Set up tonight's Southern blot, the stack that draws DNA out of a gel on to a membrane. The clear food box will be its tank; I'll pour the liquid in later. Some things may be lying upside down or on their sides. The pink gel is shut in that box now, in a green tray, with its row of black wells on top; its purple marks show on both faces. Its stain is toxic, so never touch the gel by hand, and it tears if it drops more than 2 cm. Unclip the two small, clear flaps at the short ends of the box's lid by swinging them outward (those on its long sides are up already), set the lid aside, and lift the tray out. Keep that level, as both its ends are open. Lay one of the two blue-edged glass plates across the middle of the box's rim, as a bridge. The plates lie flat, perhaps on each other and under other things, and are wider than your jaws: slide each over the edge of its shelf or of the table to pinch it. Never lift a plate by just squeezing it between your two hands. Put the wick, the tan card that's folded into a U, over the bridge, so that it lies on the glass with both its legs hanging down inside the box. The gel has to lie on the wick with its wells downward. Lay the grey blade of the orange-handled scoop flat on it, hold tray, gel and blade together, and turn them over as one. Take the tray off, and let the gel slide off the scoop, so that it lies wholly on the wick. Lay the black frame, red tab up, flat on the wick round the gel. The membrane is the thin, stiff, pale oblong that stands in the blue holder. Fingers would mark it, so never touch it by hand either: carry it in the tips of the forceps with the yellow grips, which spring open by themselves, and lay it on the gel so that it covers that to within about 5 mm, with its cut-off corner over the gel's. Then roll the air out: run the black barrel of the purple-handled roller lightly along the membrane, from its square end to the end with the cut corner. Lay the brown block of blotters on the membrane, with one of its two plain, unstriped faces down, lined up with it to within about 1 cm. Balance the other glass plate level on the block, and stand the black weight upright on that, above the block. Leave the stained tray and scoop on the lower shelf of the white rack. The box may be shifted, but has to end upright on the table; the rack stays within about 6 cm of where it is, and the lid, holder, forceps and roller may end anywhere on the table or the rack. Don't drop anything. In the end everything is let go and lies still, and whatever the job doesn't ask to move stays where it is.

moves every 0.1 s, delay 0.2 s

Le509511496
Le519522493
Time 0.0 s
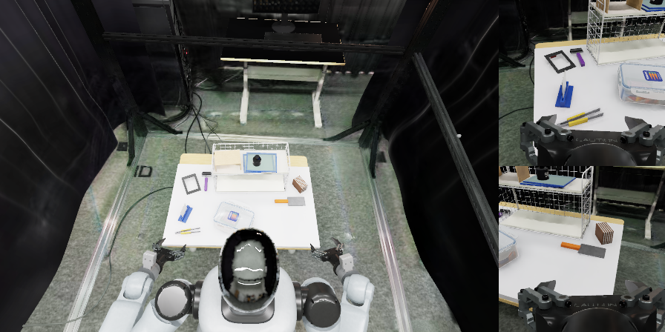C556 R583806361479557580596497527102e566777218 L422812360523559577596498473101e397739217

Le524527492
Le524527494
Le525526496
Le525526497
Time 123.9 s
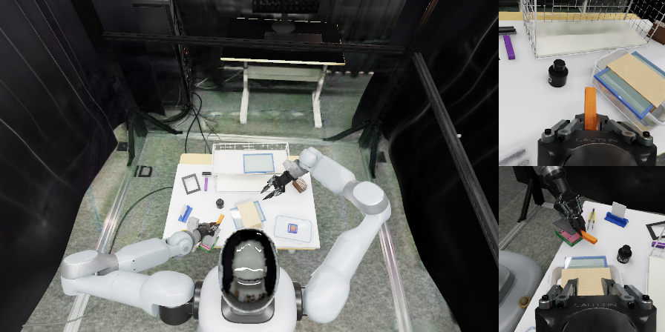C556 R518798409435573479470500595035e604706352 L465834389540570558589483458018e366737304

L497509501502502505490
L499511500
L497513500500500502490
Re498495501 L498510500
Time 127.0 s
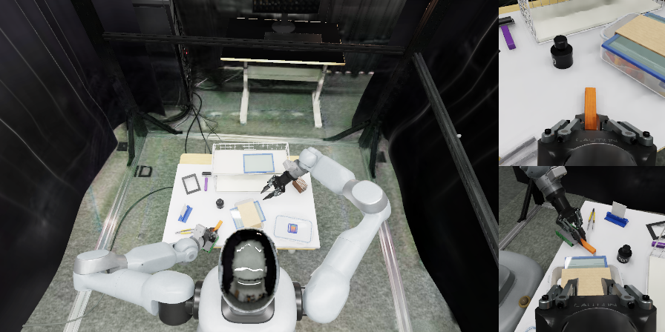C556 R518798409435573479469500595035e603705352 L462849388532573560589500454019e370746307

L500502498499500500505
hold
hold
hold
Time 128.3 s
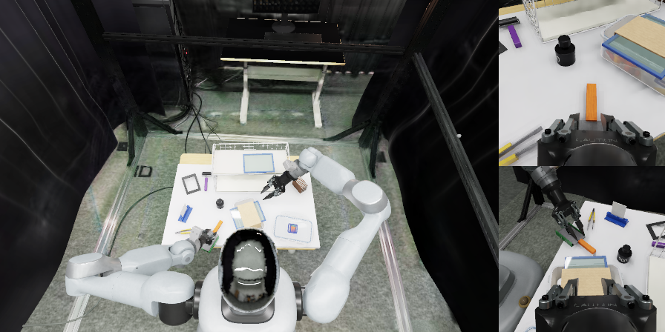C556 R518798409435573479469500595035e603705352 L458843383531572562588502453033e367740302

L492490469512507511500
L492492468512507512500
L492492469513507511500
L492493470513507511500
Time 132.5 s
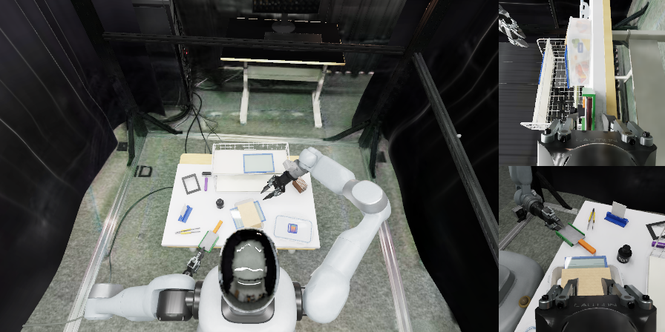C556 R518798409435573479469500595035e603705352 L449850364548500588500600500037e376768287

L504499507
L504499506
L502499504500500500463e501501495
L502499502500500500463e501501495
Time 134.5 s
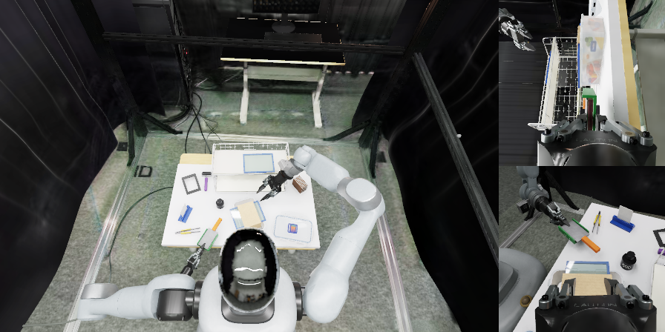C556 R513798408437573475463500593044e599705355 L450840366548500588500600499014e373761286

L507478505494503489490e493483495
L508481505492504486490
L508484506491504484490
Re496496501 L507484507492504484490
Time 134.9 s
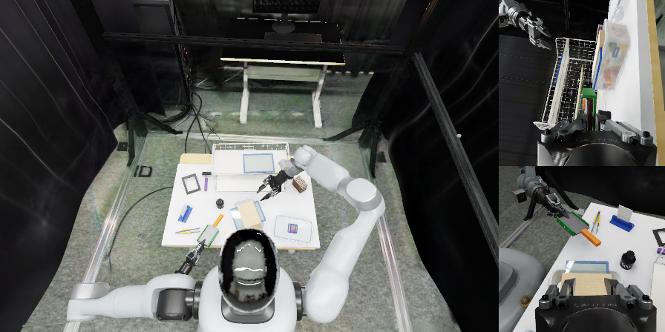C556 R514798408437573475464500593044e600705355 L452830368551501586513599491014e369753285

Re496496502 L508485507491504484490
L508486508491504484490
R499498501 L508485507491504484490
L508486507491504484490
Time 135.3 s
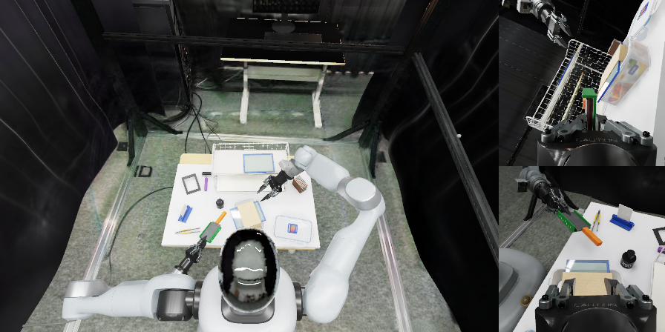C556 R514798408437573475464500593044e599704355 L455825370556502583534591475014e367749286

L508486507490504485490
L508486507490504485490
L508484506490505485490
L508485506490505485490
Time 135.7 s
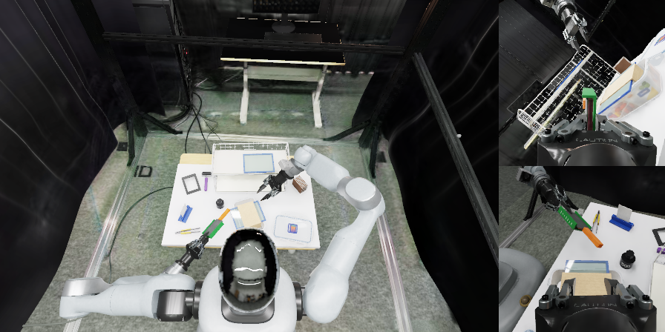C556 R514798408437573476464500593044e599704355 L458821373560502580551576460014e366746287

L508485507489504485490
L509486507489504485490
L509485506489505485490
L508487506489505485490
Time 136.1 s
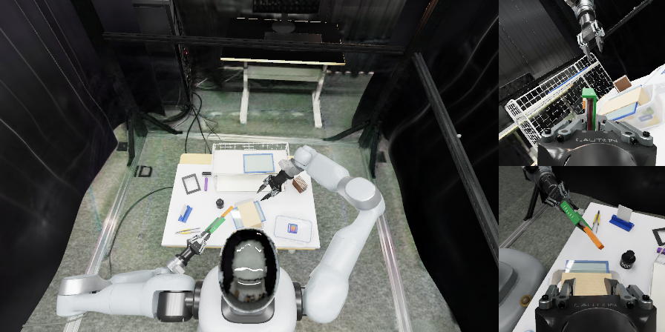C556 R514798408437573476464500593044e599704355 L461816376565502576563555445014e366743288

L508488506489504486490e499497498
Re496496502 L508490505488504486490e500498497
Re495496502 L508488505488504486490
L508489506488505487490
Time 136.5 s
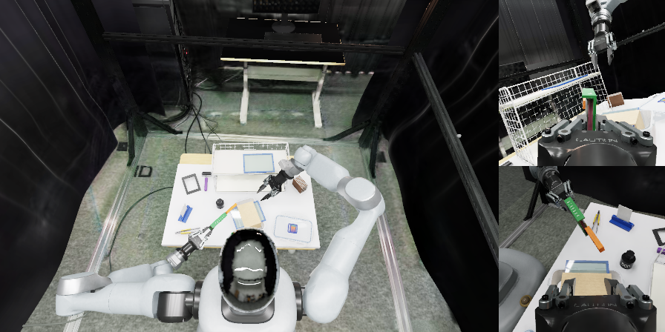C556 R514798408437573476464500593044e599704355 L463812379569501572568533434014e365741289

L509490505488505487490
L508490506488504487490
L508492506487504487490
L508493506487505487490e501506498
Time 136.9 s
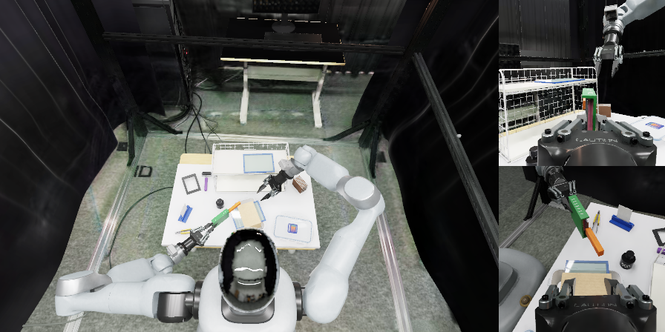C556 R514798408437573475464500593044e598703355 L467808381574501567567502426014e365741289

L508495505487505487490e502509497
L507495507487504488490
L507496506487504488490
L507495506487504488490
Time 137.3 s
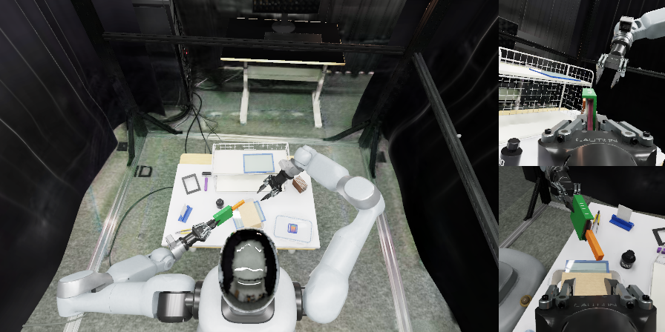C556 R514798408437573476464500593044e598703355 L470806384578501562560474425014e366743289

L507497507486505488490
L507497507486505489490
L507498507486504489490
L507498507486504489490e504512501
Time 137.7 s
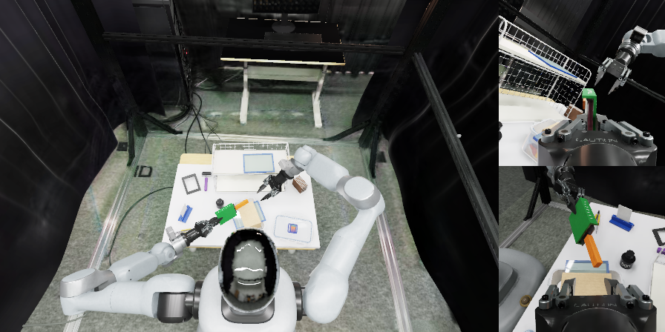C556 R514798408437573476464500593044e598703356 L473805386582501557549448430014e366745290

L508498507485504489490e505514501
Re496496502 L506498508485504489490
Re495496502 L510501511485504489490
L512504516485504490490
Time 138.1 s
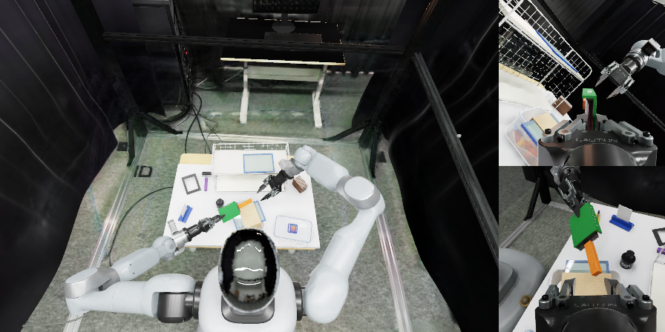C556 R514798408436573476464500593044e598702356 L476805389585501552536427443014e368750292

L513505517487504491490
L510505517490503493490
L508504513492502495490
L506503509494501497490
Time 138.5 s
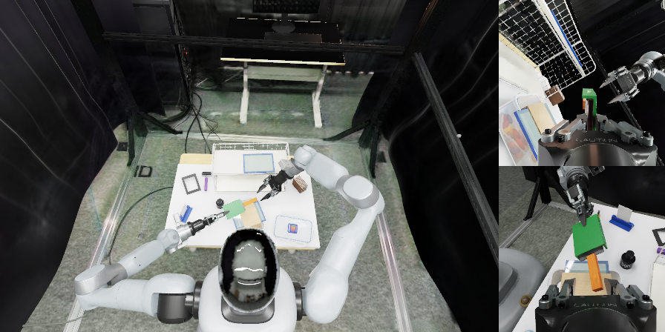C556 R514798408437573476464500593044e597701356 L481807395588501547523412458014e371757296

L505501505490503495490
L505499503485504492490
L502496501485503492490
L501496497487503493490
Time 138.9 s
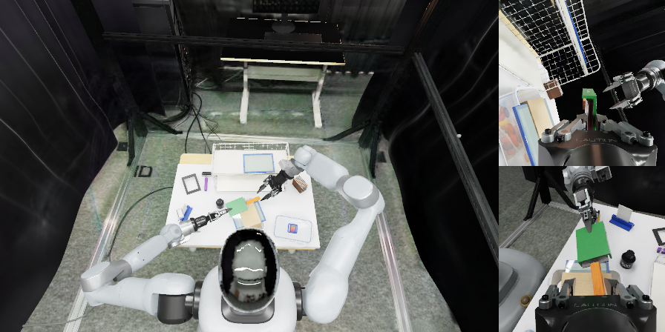C556 R514798408437573476464500593044e597701356 L484807398590501543515405471014e374760300

L500496496490503494490
L499496496490503495490
L499496496489503495490
L499495496490503494490
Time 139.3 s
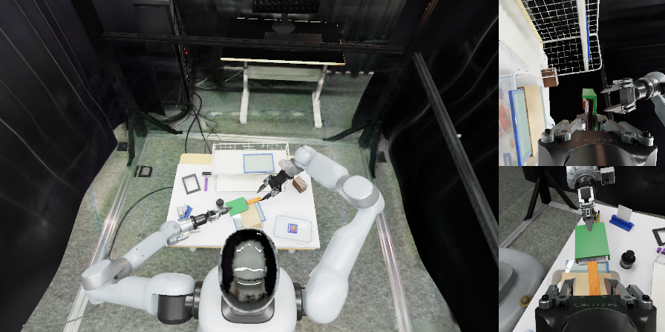C556 R514798408437573476464500593044e597701356 L484806397592501539505401489014e374760301

L499497497494502497490
L500500498
hold
L501499498
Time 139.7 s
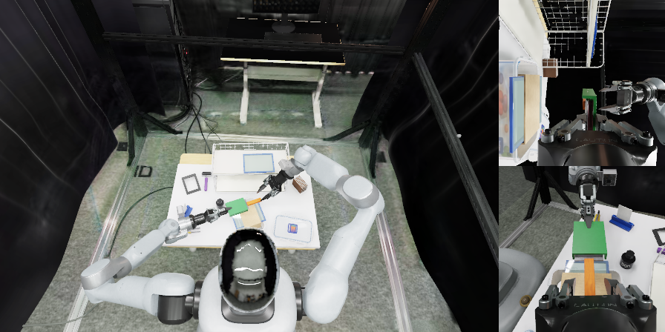C556 R514798408437573476464500593044e597701356 L484805397593500537500400500014e374760301

hold
L501499498
hold
hold
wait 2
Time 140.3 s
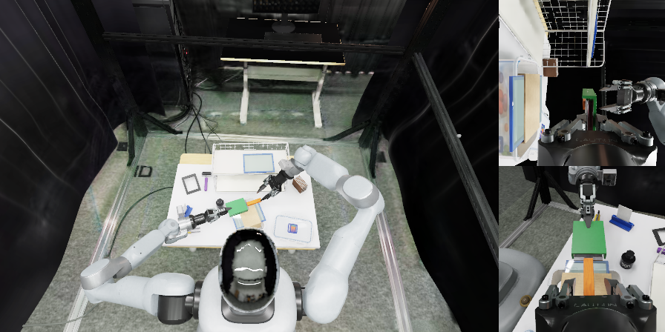C556 R514798408437573476464500593044e597701356 L484804396593501536500400501014e373759301

R492509496
R486516493
R489516490
R492514492
R492513495
R492513493
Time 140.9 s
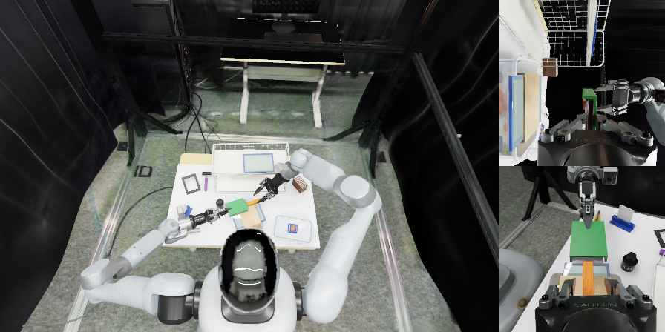C556 R509802407436573476464499593044e595703357 L484804396593500536500400501014e373759301

R496509495
R497507496
R497507497
R497508496
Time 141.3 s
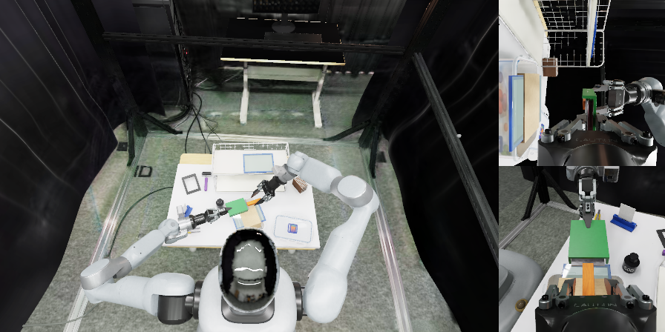C556 R507805406436573476464499593044e594704358 L484804396593500536500400501014e373759301

R497507496
R497507496
R497507496
R498506497
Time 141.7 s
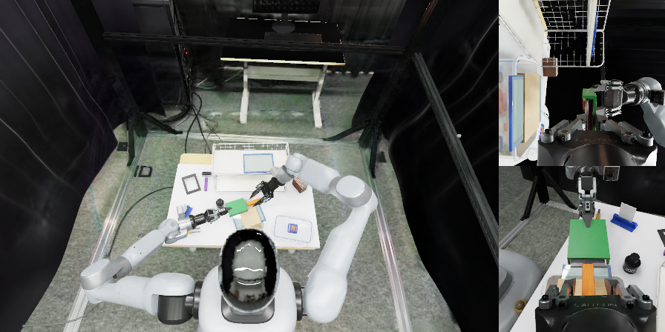C556 R505807405436573476464499593044e593705359 L484804396593500536500400501014e373759301

R499504497500500500463
R500503498500500500463
R502502498499500499474
R502502500500500499490
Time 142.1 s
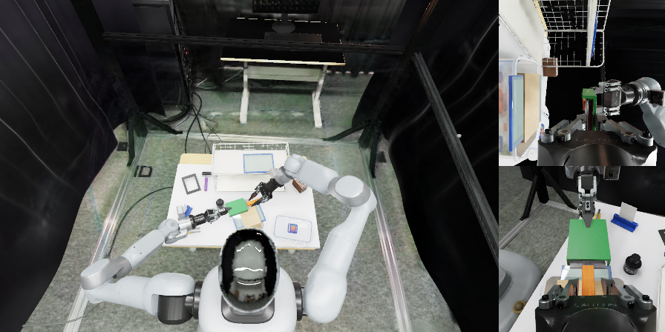C556 R504808404436573476464499593026e593705359 L484804396593500536500400501014e373759301

R502502501500500500490
R502502501500500500490
R502502501
R502501501
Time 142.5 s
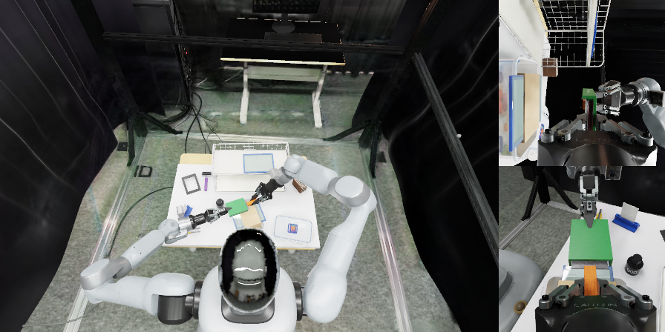C556 R504808404436573475464500593018e593705359 L484804396593500536500400501014e373759301

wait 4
L500500501500500500523
L500500501500500500523
L500500501500500500520
R495497497 L499501501500499500506
R494497497
